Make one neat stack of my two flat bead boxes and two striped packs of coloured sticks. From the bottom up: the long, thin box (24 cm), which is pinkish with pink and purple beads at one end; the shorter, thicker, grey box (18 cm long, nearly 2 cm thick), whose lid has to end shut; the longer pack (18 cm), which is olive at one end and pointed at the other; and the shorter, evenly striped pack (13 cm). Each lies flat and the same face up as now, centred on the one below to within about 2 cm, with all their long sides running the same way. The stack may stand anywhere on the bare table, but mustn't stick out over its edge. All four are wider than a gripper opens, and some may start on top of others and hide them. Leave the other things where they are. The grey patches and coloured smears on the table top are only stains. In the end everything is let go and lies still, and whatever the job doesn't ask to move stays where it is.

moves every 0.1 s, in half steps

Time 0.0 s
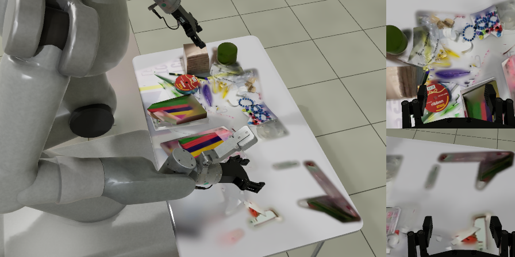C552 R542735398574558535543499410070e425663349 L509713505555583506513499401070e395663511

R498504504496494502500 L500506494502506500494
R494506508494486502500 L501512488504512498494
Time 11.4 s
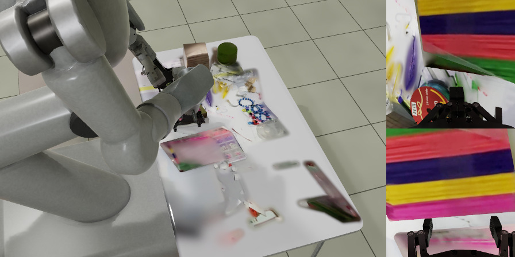C552 R497768464493596527597499525070e474669380 L488764498554582484419547465000e411648538

R498538510498512502500 L498558496
R496528508498506502500e505494526 L498548496
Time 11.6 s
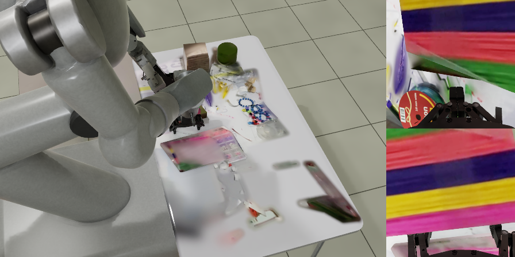C552 R497772464494596527598500521070e473669384 L488770498554582484419547465000e413651534

R497514514e509494520 L503526488
R499504518 L507510480
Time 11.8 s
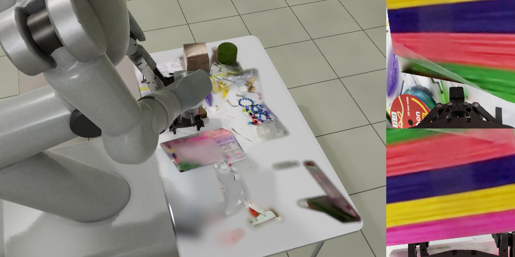C552 R497774466494596526598500520070e474668387 L488774497554583484419547465000e414654532

R495496524 L509502476
R495492524 L509500476
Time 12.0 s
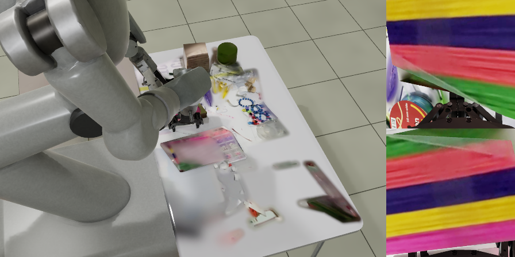C552 R496773468494596526598500520070e474668389 L488774496554583485419547465000e414655531

R495490524 L509496474
R493484530 L509492466
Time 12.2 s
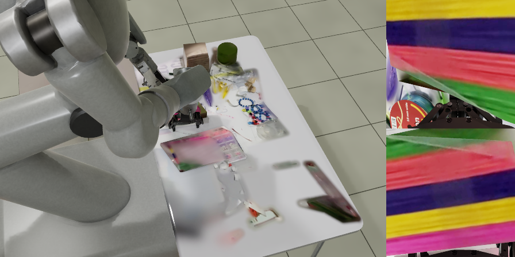C552 R496773468495597525598500519070e474667389 L488774496554583487419547465000e414655531

R493480528 L509488466
R493478526 L507484466494502498500
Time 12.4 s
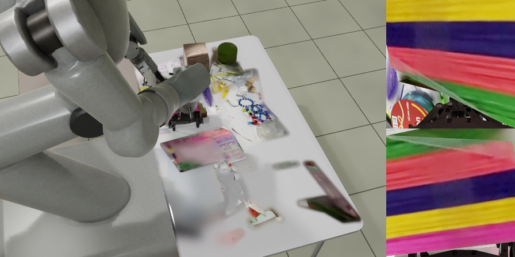C552 R496773468495597524598500519070e474667390 L488774496554583488419547465000e414655531

R493470526506498500500e517498489 L507474468494502498500
R493462526506498500500e519498485 L507466468492502498500
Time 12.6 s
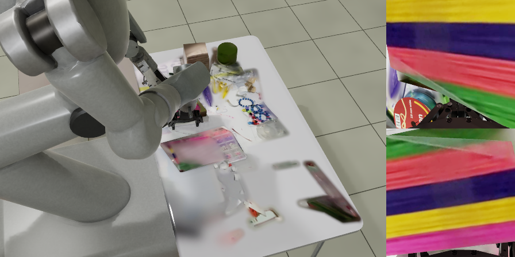C552 R496771468495597523598501518070e475667388 L488772496554584488419547465000e414654532

R497460526506496500500 L509464466492504496500
R493462526508498500500 L507466468494504498500
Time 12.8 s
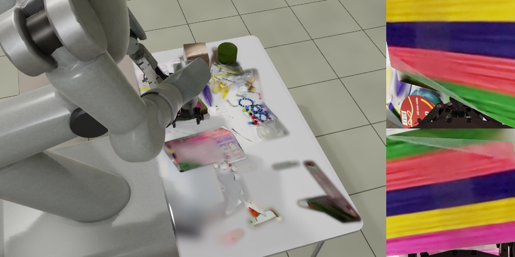C552 R497768468495597524598500519070e477667386 L489769496554583488419547465000e413652534

R491474526508498500500 L505478468494504498500
R491484526506498502500 L505488466492504498500
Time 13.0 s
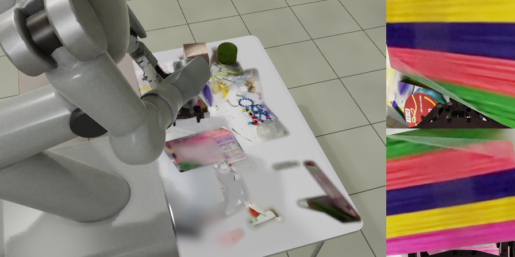C552 R497767468496597524598500519070e477667385 L489768497554584488419547465000e413652534

R491488524506498502500 L505492466492504498500
R491486526506498500500 L505492466492504498500
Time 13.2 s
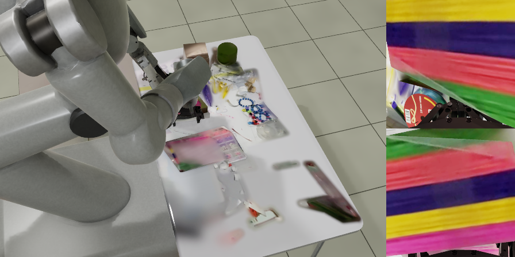C552 R497767468495597524598500519070e477667386 L489768496554583488419547465000e413652534

R491486526506498500500 L505492468492502498500
R491486526506498500500 L505492468492502498500
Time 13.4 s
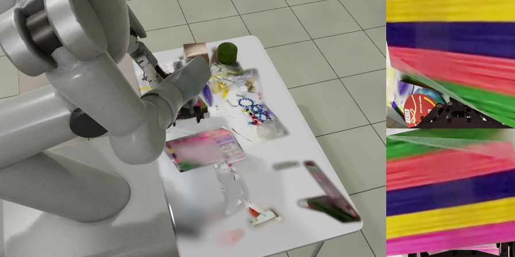C552 R497767468495597524598500519070e477667386 L489768496554583488419547465000e413652534

R491488526506498502500 L505492468494504498500
R491488526506498502500 L505492468494504498500
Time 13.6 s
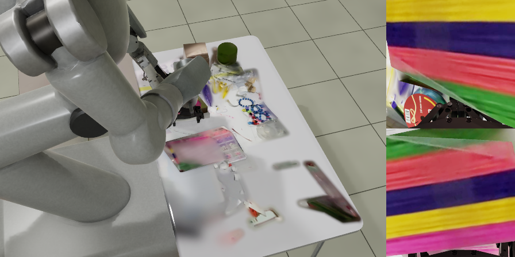C552 R497767468495597524598500519070e477667386 L489768496554583488419547465000e413652534

R497488514508498500500 L512490454494502498500
R504488502508498500500 L519490443492502498500
